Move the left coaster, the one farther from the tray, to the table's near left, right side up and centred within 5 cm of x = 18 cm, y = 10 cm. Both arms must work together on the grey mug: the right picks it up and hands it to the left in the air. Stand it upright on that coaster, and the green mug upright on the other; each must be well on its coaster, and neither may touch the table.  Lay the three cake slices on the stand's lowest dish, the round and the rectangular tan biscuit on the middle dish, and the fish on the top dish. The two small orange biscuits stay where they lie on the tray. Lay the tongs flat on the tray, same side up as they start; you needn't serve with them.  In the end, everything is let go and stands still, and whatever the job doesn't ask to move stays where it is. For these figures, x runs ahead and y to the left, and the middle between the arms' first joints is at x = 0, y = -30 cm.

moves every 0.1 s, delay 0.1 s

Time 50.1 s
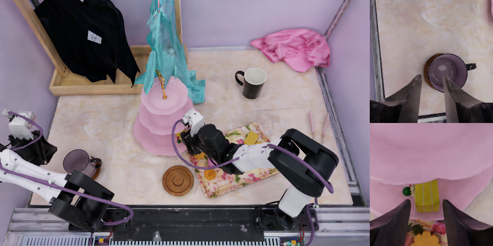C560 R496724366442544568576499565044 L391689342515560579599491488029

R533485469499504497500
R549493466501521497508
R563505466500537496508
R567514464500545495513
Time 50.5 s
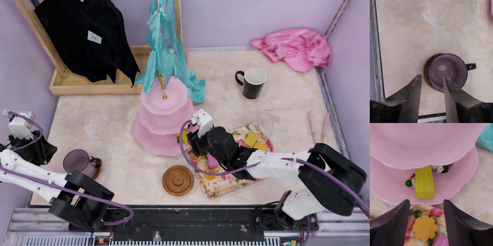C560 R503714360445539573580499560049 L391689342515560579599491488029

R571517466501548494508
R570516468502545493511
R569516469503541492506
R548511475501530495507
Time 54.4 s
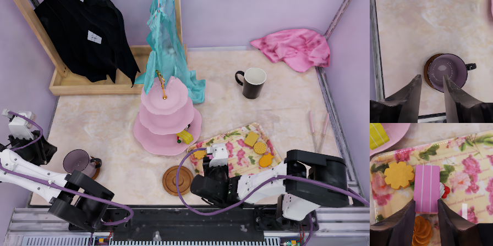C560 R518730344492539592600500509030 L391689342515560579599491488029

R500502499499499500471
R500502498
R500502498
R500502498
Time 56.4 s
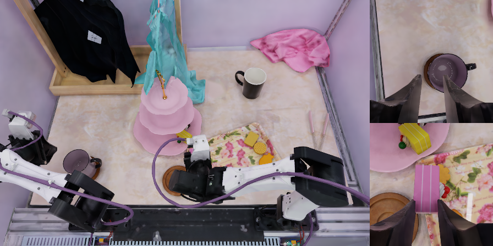C560 R501718340487550586599502515030 L391689342515560579599491488029

R422478520503497511490
R449485526504499509490
R471490531505502507490
R487487527506503506490
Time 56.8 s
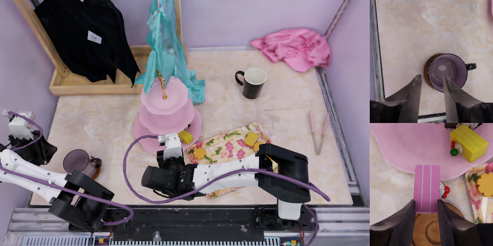C560 R481719341480552583598506519030 L391689342514560579599491488029

R490483520507503506490
R489481512507502506490
R490481508506502506490
R491482508506503505490
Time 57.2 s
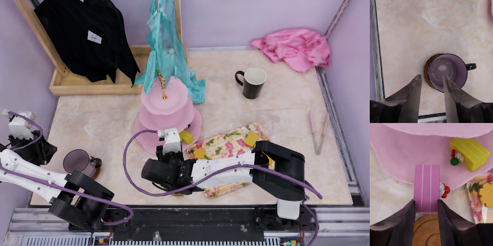C560 R480720346481552583598507519030 L391689342514560579599491488029

R492482508506503505490
R492483508506503505490
R494484507505503504490
R497487506504502503490
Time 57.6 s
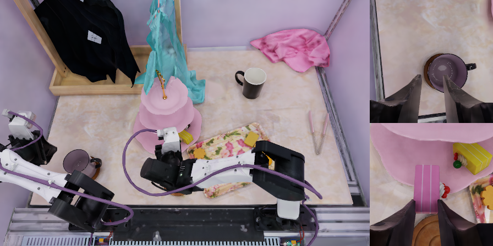C560 R479718347480550584598509518030 L391689342514560579599491488029

R499493504503502501490
R501497502
R502499501
hold
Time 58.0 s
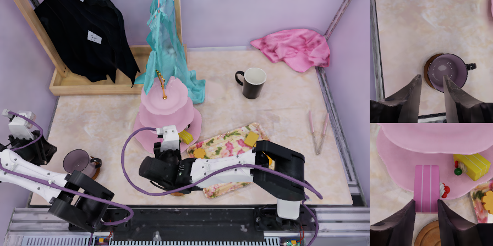C560 R478716348480546586598510517030 L391689342514560579599491488029

hold
hold
R501501499
R501501499
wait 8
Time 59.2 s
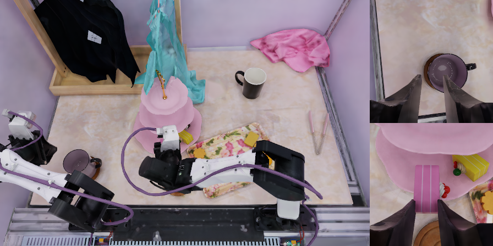C560 R478716349481546587598510516030 L391689342514560579599491488029

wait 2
R498496500503500501490
R497492501507500502490
R493496508506499503490
R490501517504498503490
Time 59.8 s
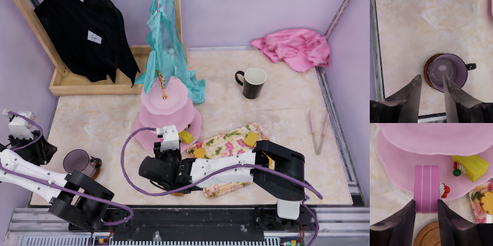C560 R478716349481546587598509517030 L391689342514560579599491488029

R492508523502498501490
R494515527
R496521524500499499490
R496521518
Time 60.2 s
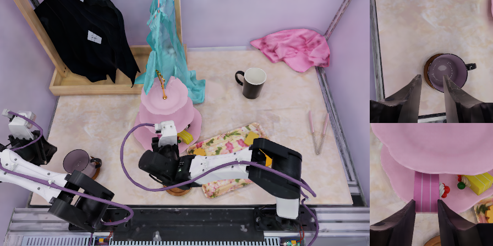C560 R476715355480542588598511517030 L391689342514560579599491488029

R496521510500499500490
R499522506499499499490
R502520504
R503516503
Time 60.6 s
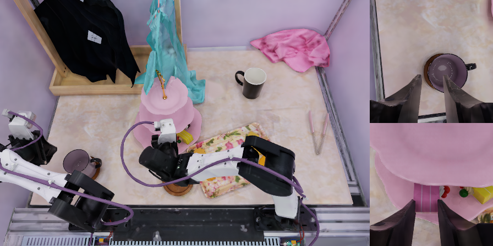C560 R475719358480542588598510517030 L391689342514560579599491488029

R503512502
R502511501
R503512501499499499517
R503511501499499499517
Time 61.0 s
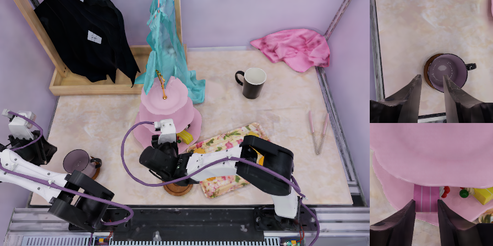C560 R475720358480542588598510517030 L391689342514560579599491488029

R502508501500500499516
R500503500
hold
hold
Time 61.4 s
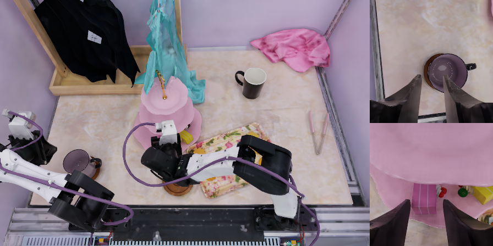C560 R476723359480543588598509517045 L391689342514560579599491488029

hold
R506493492500501498500
R511487484499501496500
R517481470499502496500
R521472460501504497500
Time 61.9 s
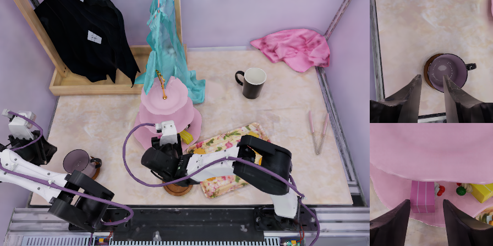C560 R477724358482545587598506517045 L391689342514560579599491488029

R524465455502502501500
R530466457502500502500
R542472479503491504506
R549475497504482506506
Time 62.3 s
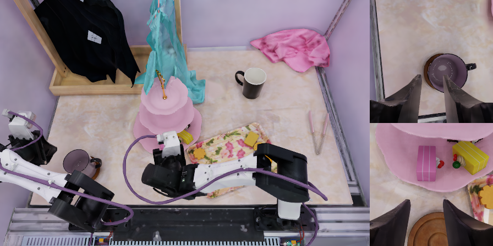C560 R481717343477545586597507522046 L391689342514560579599491488029

R565486509503477503509
R567490514502474501505
R567497509501471498508
R566507502499468494505
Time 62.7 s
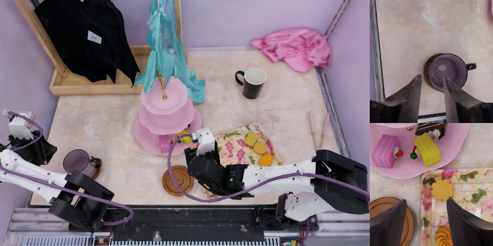C560 R507716346465545582593506536055 L391689342514560579599491488029

R559510497498468494507
R552512493497469495500
R542511490497470496506
R536511488497471497500
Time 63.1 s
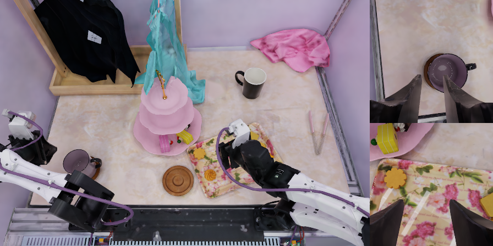C560 R529716351454545577587505549062 L391689342514560579599491488029

R530508489499471499505
R528505490501471501500
R530504492503471501505
R530501494504471502500
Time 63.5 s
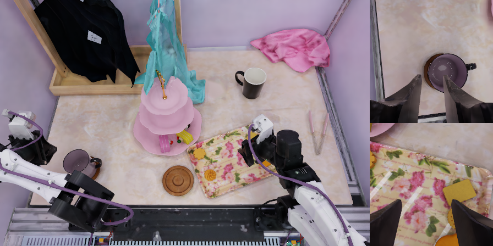C560 R549718354448546572581501558068 L391689342514560579599491488029

R531499500502480500505
R533491510503489499500
R517486509506492499500
R503485505506492500500
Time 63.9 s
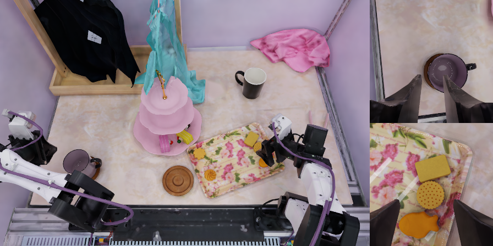C560 R565723356445552565577503563073 L391689342514560579599491488029

R493487500505492502500
R491487499503494504500
R492487500502495504500
R492487500502496504500
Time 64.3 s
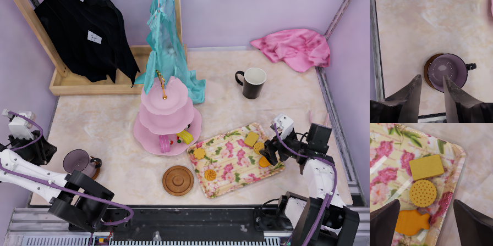C560 R566723356443551564575499566073 L391689342514560579599491488029

R494489500502496504500
R495492500501497503500
R497496499
hold
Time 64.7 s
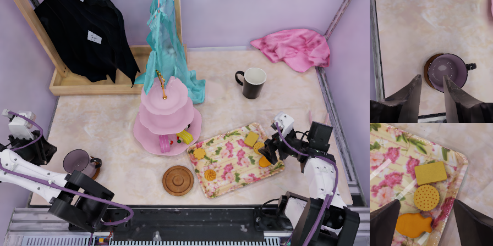C560 R564720356439549563572500569073 L391689342514560579599491488029

hold
hold
R502501501
hold
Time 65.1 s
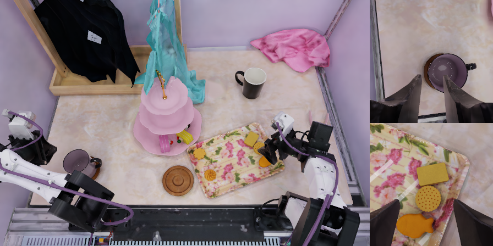C560 R564719356439548563572501569073 L391689342514560579599491488029

hold
R501507512505502498496
R501512524510503496500
R498522523509503497495
R494531515504503498500
R495528507501503499500
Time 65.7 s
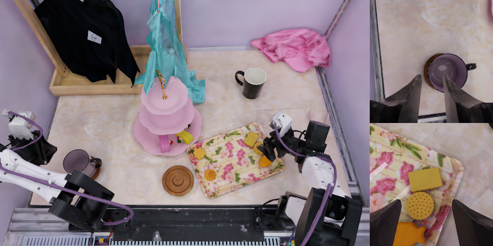C560 R563723360439546565572497570069 L391689342514560579599491488029

R496523504500503499500
R496521500498502499500
R495523496496502500500
R496519495496502500500
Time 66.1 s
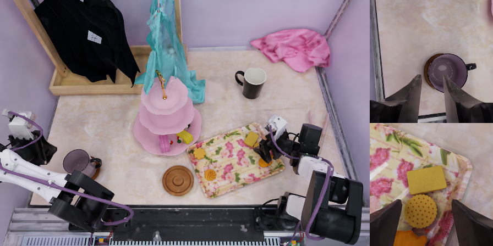C560 R562730361438546564572499570068 L391689342514560579599491488029

R498514495497502499500
R499508497498502499500
R499506497499502498500
R499507497499502499500
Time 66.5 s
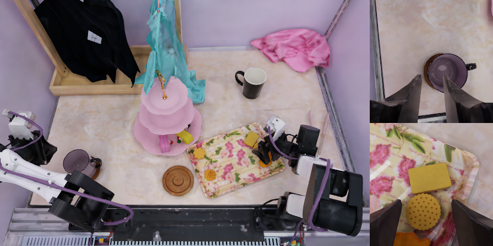C560 R561732361438547563571501570068 L391689342514560579599491488029

R499507497499502499500
R500506497498502499460
R500505497498502499460
R500503499499501499460
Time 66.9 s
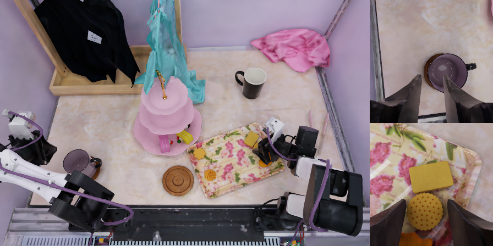C560 R561733360439547563572500569050 L391689342514560579599491488029

R500502499499501500460
R500502498499501500460
R500502498499501500460
R500502498
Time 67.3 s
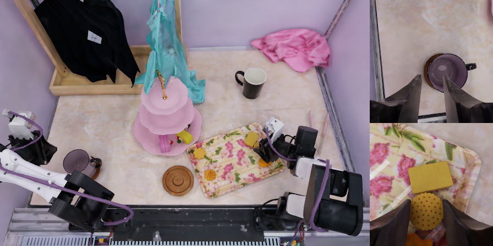C560 R561733361440547564573500569043 L391689342514560579599491488029

R500502498
R500502498
R500502498
R500502498
R500502498
R500502498
R500502498
R500501498
R500501498
R500501498
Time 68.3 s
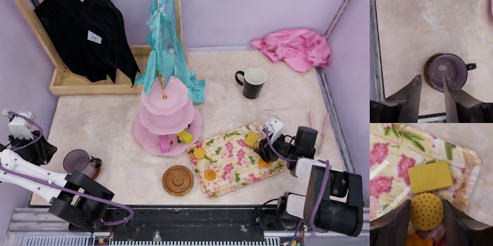C560 R561733361440547564573500568043 L391689342514560579599491488029

R500501498
R500501498
R500501499
hold
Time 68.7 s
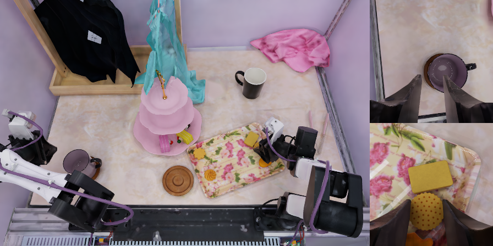C560 R561733360440548564573500568043 L391689342514560579599491488029

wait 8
R497493490493499502490
R495486480487499503490
R491466487490504503490
R488448499497510501490
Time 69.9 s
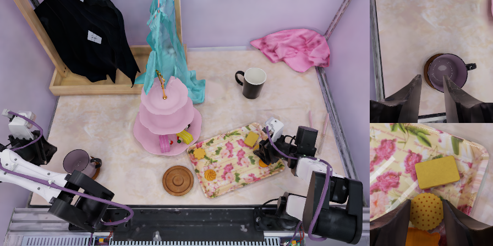C560 R560733357439552560573507568043 L391689342514560579599491488029

R478435522511518501490
R470430537520526502490
R463440534521528504490
R462445532521528506490
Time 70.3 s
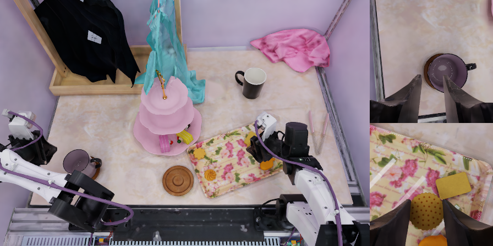C560 R550720356445552565577503564043 L391689342514560579599491488029

R461445529521528509490
R459442528521528511490
R451433528523528514490
R443422529525528518490
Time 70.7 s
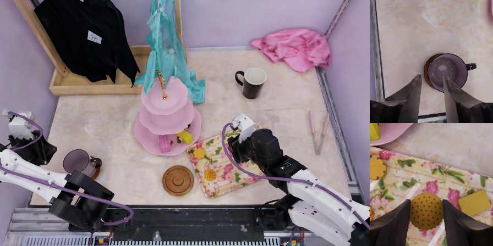C560 R534717355455551573583495555043 L391689342514560579599491488029

R434416527526528521490
R429417523525527523490
R425420519523526524490
R424425514520525523490
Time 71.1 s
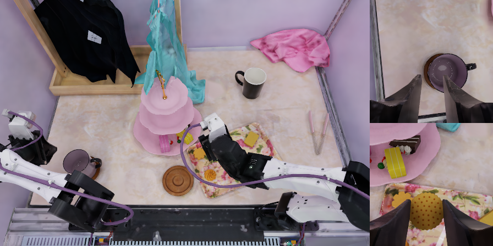C560 R516709356464543583588487545043 L391689342514560579599491488029

R428434516517520524490
R432443518514516524490
R453463523510510521490
R468478525507506518490
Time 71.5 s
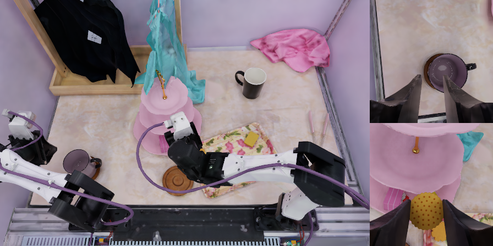C560 R492699358472529591593486533043 L391689342514560579599491488029

R482479518505503517490
R488473516505503517490
R488467512506502517490
R487466509506501517490
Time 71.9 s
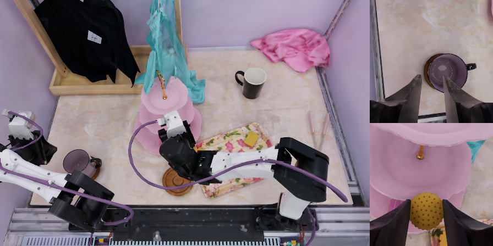C560 R487702361476528593595487529043 L391689342514560579599491488029

R487467509505501517490
R488468508505501516490
R489470508505501515490
R490473506504501513490
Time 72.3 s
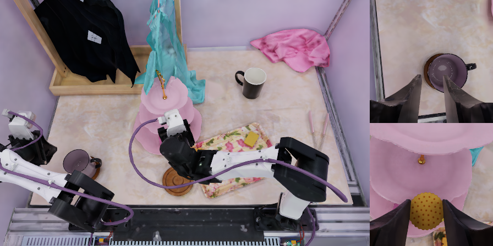C560 R486700362475526593595490528043 L391689342514560579599491488029

R493479504503500510490
R496485502502500507490
R498491501502500505490
R500494500
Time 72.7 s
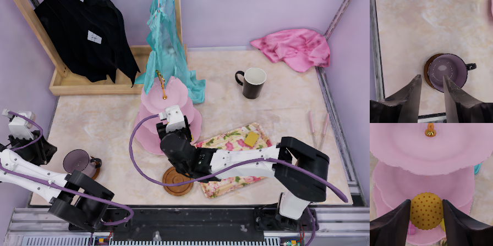C560 R484695364473521594596497528043 L391689342514560579599491488029

R501497499
R502500499
R502503499
R502505499
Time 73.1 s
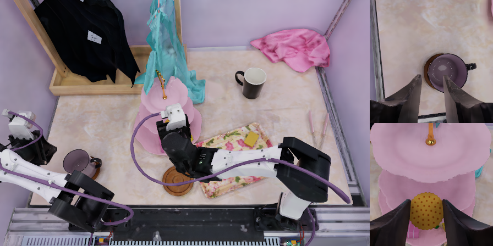C560 R483692364473518594596501528043 L391689342514560579599491488029

R502506499
R502506499
R502506499
R502506499
R502506499
R502506499
R502505499
R501503499
R500502499
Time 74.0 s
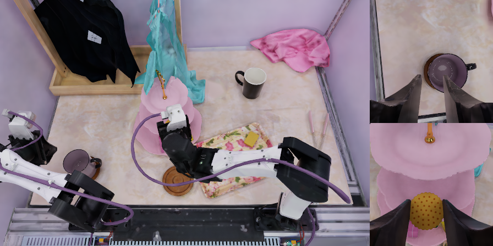C560 R484693364473519594596500528043 L391689342514560579599491488029

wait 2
R497503509500502501490
R493505519501504503490
R491511523501503503490
R488514526501502504490
R489511520501501504490
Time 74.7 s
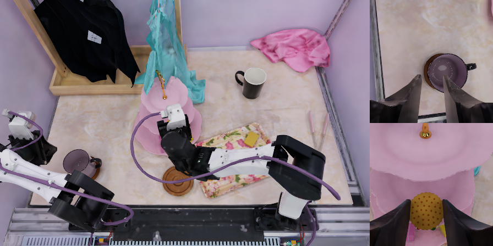C560 R484698367476520595597498525043 L391689342514560579599491488029

R490508514502500504490
R490502509502500504490
R491498507502499504490
R493496506501499503490
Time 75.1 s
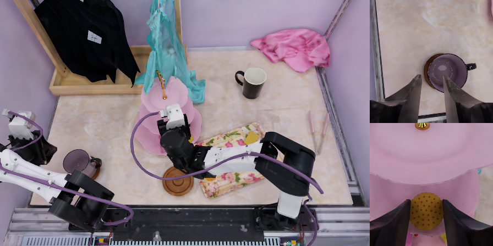C560 R484702370477520595597498524043 L391689342514560579599491488029

R493496505501499503490
R494497505501499503517
R494497505501500503517
R494497504501500503516
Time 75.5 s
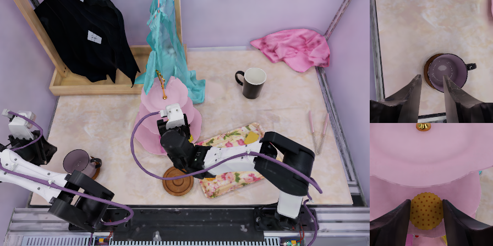C560 R483702371477520595597499524050 L391689342514560579599491488029

R495497503
R495495502
R497494501
R498496501
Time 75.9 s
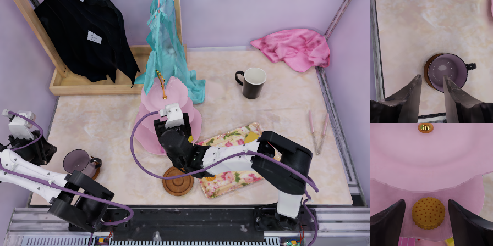C560 R482702372476519595597500524059 L391689342514560579599491488029

R504494494499501498500
R509490487498501496500
R521485477498504495500
R533478468498508496500
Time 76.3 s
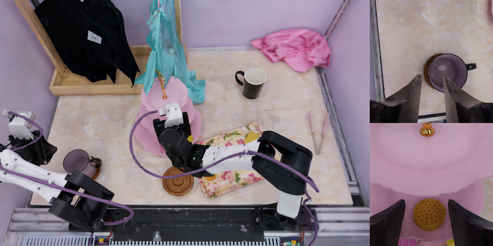C560 R482701371477520595597499524059 L391689342514560579599491488029

R558484468497515499500
R580502472495522500500
R599526481492527497500
R604539487490529494500
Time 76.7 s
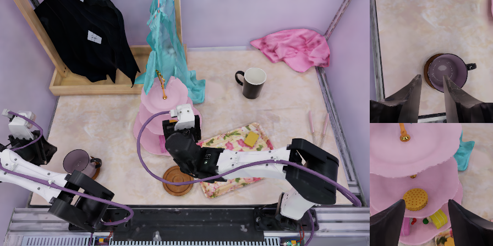C560 R494693363485521597599504515059 L391689342514560579599491488029

R603544492490530494500
R602545495490531495500
R600547495491534496500
R598548493491535497500
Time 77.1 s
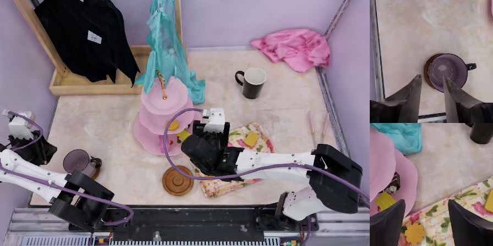C560 R516701363506530595600504492059 L391689342514560579599491488029

R592546490492535497507
R587544486492534496507
R568535488494526494511
R552526490496519494507
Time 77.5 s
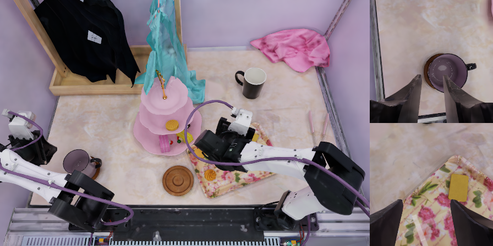C560 R541714364538540583590506456066 L391689342514560579599491488029

R535516490498511494505
R524509490498506494500
R519508489498503493500
R519507489497502492500
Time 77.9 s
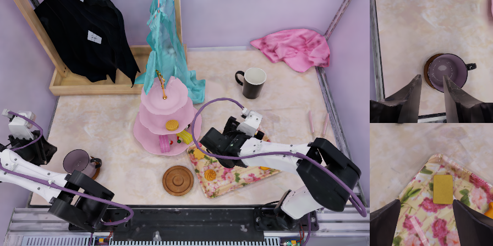C560 R547718364546542578584507447071 L391689342514560579599491488029

R518507489497502491500
R518507489497502491500
R517506490498502492500
R513503493499501493500
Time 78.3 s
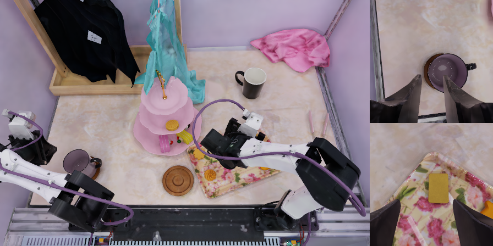C560 R549719363548543577584504446071 L391689342514560579599491488029

R508499497500501495500
R503496500501500497500
R500496502
R499497502
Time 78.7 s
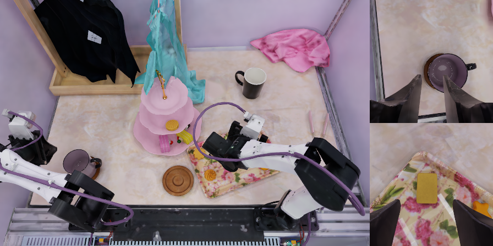C560 R553720361551541576583498445071 L391689342514560579599491488029

R498498502
R498499502
R497499502
R497499502
R497499501
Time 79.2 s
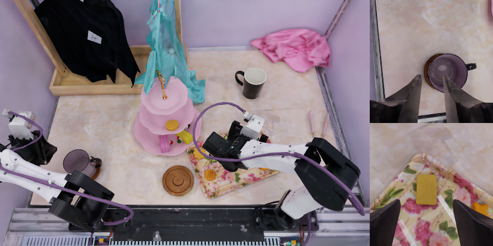C560 R553720361551540576583498445071 L391689342514560579599491488029

R498499501
R498499501
R498499501
hold
